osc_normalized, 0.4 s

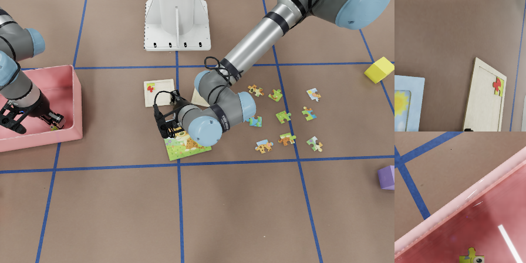R 441 -420 15, 0 0 -100, -46 -89 0, 40. L 374 -22 17, -68 -29 -67, -62 -26 74, 0. Camera 849 2 815, -41 6 -91, 6 100 4

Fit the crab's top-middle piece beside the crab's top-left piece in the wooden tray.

[-0.002, -0.001, 0.020, -0.001, 0.001, 0.007, 0.99, 0.000, 0.000, 0.000, 0.000, 0.000, 0.000, 1.00]
